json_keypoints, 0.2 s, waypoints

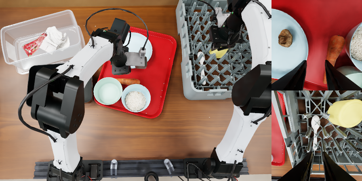R 432 -284 160, -2 0 -100, -1 -100 0, 22. L 391 58 73, 5 -26 -96, -100 0 -5, 37. Camera 66 30 789, 30 -1 -95, -2 -100 0
{"right": {"points": [433.6, -284.6, 279.5, 431.7, -263.3, 159.6, 431.5, -305.2, 159.5]}, "left": {"points": [384.7, 89.1, 188.8, 362.4, 58.1, 71.6, 419.1, 58.0, 74.6]}}

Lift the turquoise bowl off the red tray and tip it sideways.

{"right": {"points": [433.7, -284.6, 279.5, 431.9, -263.2, 159.6, 431.6, -305.4, 159.5]}, "left": {"points": [343.8, 103.4, 210.5, 332.1, 79.1, 90.3, 387.3, 79.7, 97.7]}}
